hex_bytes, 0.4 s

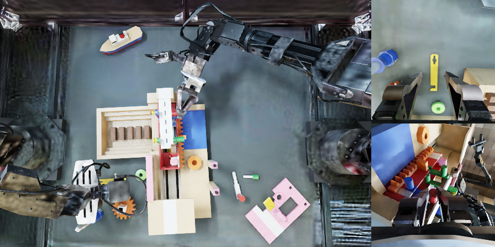R -12 564 103, -40 38 -83, 2 -91 -42, 13. L -251 649 -101, 1 100 -1, -9 1 100, 39. Camera 699, 0 99 12, 100 0 0

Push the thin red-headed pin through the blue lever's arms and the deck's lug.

800800800800800800FFF7FE8018078008008005CB
